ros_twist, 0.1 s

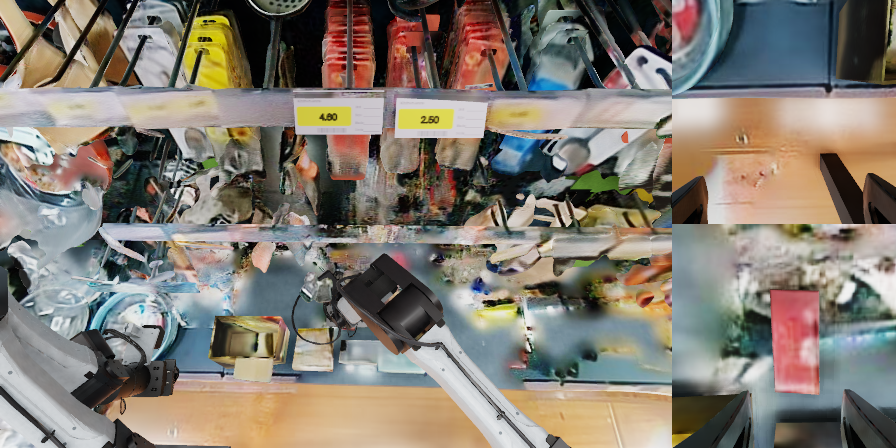R 348 -9 91, 27 0 -96, 0 -100 0, 45. L 170 395 235, 25 -1 -97, 1 -100 1, 76. Camera 48 -5 1131, 48 3 -88, 2 -100 -2

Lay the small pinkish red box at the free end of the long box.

right_twist: {linear: {x: 0.001, y: 0.004, z: -0.003}, angular: {x: 0.00, y: 0.00, z: 0.00}}
right_gripper: {position: 0.046}
left_twist: {linear: {x: 0.000, y: 0.000, z: 0.000}, angular: {x: 0.00, y: 0.00, z: 0.00}}
left_gripper: {position: 0.076}
